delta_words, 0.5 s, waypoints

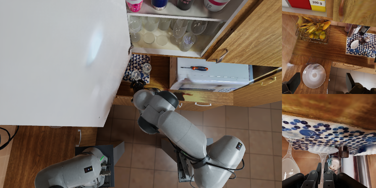R -38 1396 401, -19 47 86, -98 1 -22, 10. L -533 736 152, -4 88 47, 100 0 8, 89. Camera 1496, 0 98 19, 100 0 0

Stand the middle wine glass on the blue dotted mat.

R left 4 down 42 away 7 tipaway 0 close 10
